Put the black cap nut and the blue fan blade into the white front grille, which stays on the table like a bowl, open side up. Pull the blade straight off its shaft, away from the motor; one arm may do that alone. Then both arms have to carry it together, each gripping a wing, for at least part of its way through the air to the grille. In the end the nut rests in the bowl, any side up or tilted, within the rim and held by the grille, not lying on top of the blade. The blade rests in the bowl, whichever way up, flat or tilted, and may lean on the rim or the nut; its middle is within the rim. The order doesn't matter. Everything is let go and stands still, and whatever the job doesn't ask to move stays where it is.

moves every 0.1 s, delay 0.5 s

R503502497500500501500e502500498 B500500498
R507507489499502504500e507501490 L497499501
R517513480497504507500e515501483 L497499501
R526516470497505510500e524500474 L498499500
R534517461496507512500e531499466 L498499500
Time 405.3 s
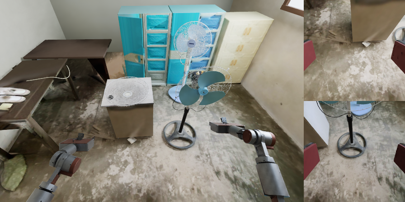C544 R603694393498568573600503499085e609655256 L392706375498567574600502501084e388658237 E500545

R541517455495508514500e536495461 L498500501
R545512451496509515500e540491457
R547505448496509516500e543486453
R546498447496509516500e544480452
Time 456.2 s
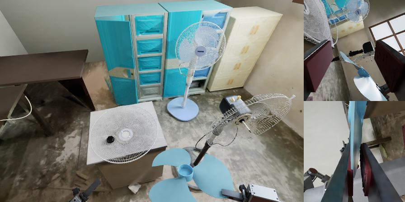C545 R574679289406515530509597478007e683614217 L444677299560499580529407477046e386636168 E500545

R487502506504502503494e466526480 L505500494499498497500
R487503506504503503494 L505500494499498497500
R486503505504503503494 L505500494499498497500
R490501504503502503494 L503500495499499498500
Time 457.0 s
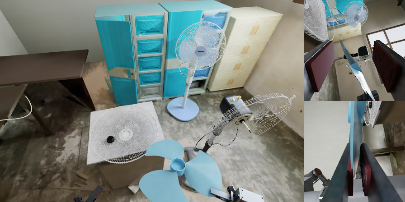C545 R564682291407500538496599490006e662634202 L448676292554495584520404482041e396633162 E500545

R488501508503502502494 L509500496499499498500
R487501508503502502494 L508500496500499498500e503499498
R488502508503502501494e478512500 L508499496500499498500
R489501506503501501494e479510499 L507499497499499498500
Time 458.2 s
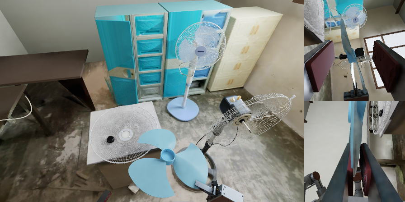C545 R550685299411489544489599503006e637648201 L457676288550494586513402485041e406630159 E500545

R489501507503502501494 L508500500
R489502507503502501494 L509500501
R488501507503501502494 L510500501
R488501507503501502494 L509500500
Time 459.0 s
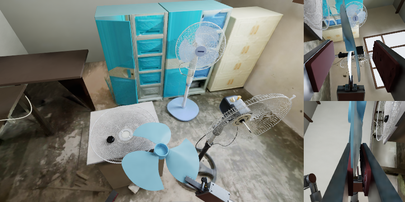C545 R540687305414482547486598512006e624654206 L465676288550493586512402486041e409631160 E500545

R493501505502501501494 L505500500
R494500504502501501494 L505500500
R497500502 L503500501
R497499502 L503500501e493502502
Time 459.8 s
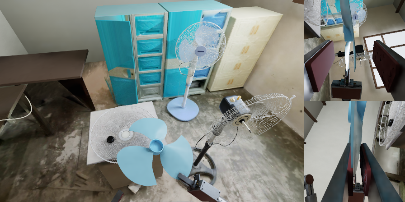C545 R533688309416476548484597519006e615657211 L470676288550493586512402486041e410632161 E500545

R497500502 L503500500
R497500502501501501494 L502500500
R498500502 L502500500e494502501
R498499502 L502500500e493502502
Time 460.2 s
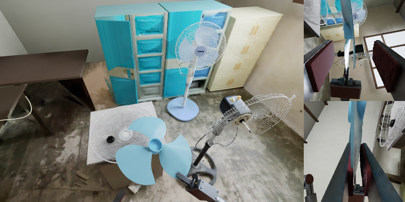C545 R531688310416475548483596520006e613658212 L472676289550493586512402486041e409632161 E500545

R498500502 L502500500
R498500501501500500494
R498500501 L501500500
R498499502501501500494 L502500500
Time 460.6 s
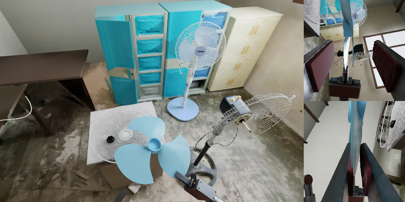C545 R530689311417474549482596521006e611658213 L473676288550493586512402486041e409633161 E500545

R497499502 L502500500
R498500501501500501494 L502500500
R498500501 Le494502502
R498500501 L501500500e493502502
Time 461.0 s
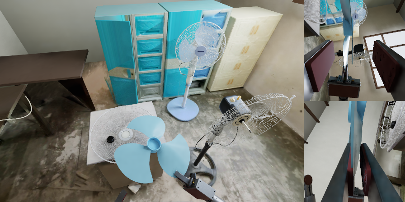C545 R529689312417473549482596522006e610658214 L473676288550494586512402486041e408633162 E500545

R498500501501501500494 L501501500
R498500501 L502500500
hold
hold
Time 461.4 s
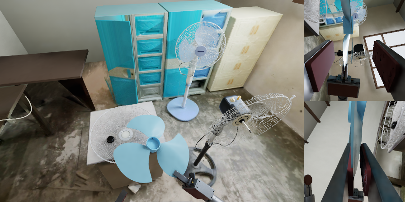C545 R528689312417472549482596523006e609658215 L474676288550493586512402486041e408633162 E500545

hold
hold
L502500506499500499492
L504500512498500499492
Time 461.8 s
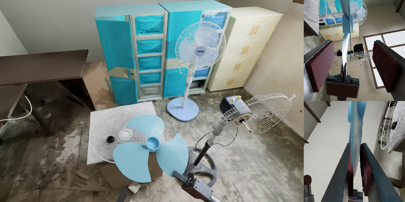C545 R527689312418472549482595524006e608659215 L475676289550493586512402486041e407634162 E500545

L504500514498500499500
L504500514498500499500
L505500514498500499500
L505499513498501499500
L504499513e495509510
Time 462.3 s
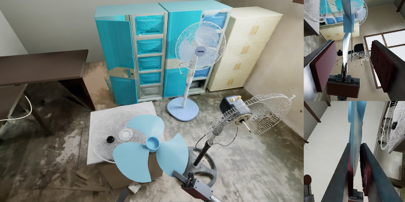C545 R527689312418472549482595524006e608659215 L475676290550494586512402486036e408635163 E500545

L502500507
L503500506
L505499508
L505499509
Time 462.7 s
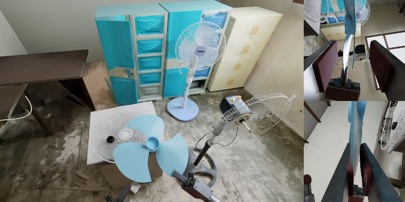C545 R527689312418472549482595524006e608659215 L477677296550496586511401490034e409637166 E500545

L504499507
L504499507
L504499506
L503499506
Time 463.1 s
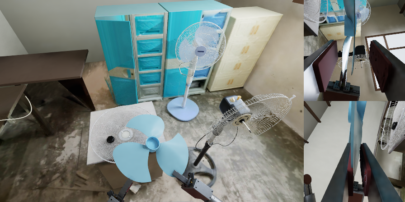C545 R527689312418472549482595524006e608659215 L479676299551497586510401490034e408640169 E500545

L503500505e497504506
L503500505e496504505
L503499504
L502500503
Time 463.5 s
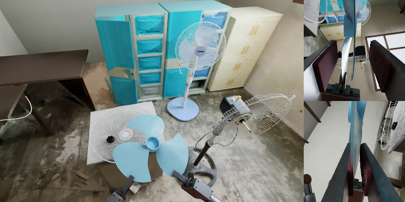C545 R527689312418472549482595524006e608659215 L480676302551497586510401490034e410641171 E500545

L502500503
L502499503
L501500503
L501500503
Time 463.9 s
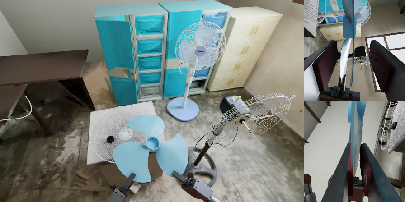C545 R527689312418472549482595524006e608659215 L482676305550496586510401490034e410643173 E500545

L501500502
L501500502
L502499502
L502499502
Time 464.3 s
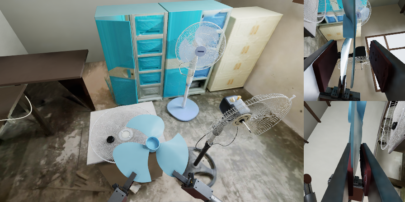C545 R527689312418472549482595524006e608659215 L482676306551497586510401490034e410643174 E500545

L501500502e495503503
L501500502e494503504
L501500502
L501499502
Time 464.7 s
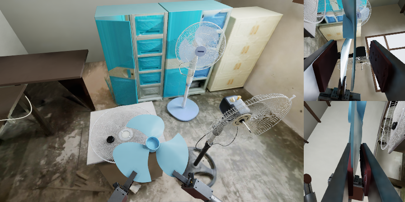C545 R527689312418472549482595524006e608659215 L483676307551497586510401490034e410644174 E500545

L501499502
L501500502
hold
L500500501500500499466
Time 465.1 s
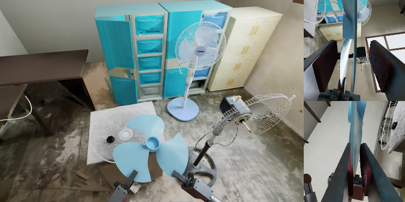C545 R527689312418472549482595524006e608659215 L484676308550497586510401490034e410645176 E500545

L500500500500500499466
L500500500500500500484
L500499500500500500492
L500500500499500500492
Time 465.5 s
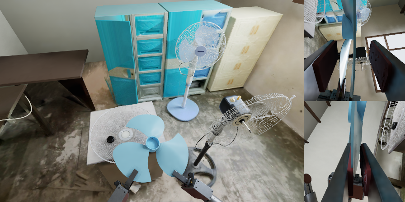C545 R527689312418472549482595524006e608659215 L484676308551496586510401490034e410645176 E500545

L500500500500500500492
hold
hold
hold
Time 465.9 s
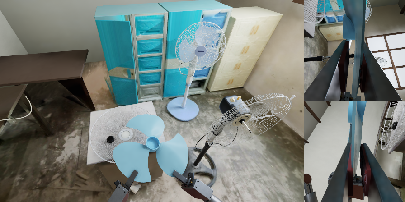C545 R527689312418472549482595524006e608659215 L484676308551496586510401490008e410645176 E500545

hold
R495500504 L496501504499500499492
R491501507499499499494 L491503507498499499492
R490501508 L490503508
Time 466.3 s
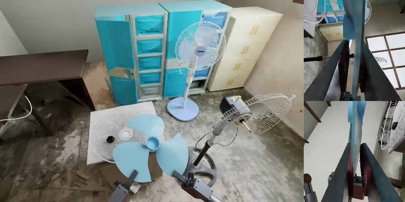C545 R527689312418472549482595524006e608659215 L484676308551497586510401490008e410645176 E500545

R491502508499500499494 L490503507499500498492
R490502508498500498494 L490504508498500498492
R489501508 L489504509
R489501508499499499494 L489504508498500499492
R489501509498499499494 L489504508
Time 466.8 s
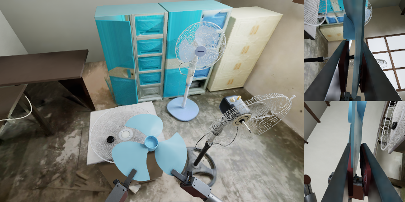C545 R525689314417472549482596523006e607659217 L482677310550497587509401492008e409646177 E500545

R494501506 L493502505499499499492
R494501505499500499494 L493502506
R491501507 L491503507499500499492
R489501508499500499494 L490503508498500498492
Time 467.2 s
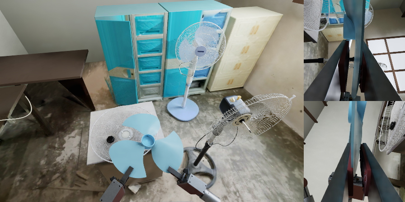C545 R521690317417475549484596521006e605659219 L477678313550498587507400494008e406647179 E500545

R489501509498500498494 L489504509
R489501509 L489504509498499499492
R493500505 L493502505
R493500505499499499494 L493502505e492502505
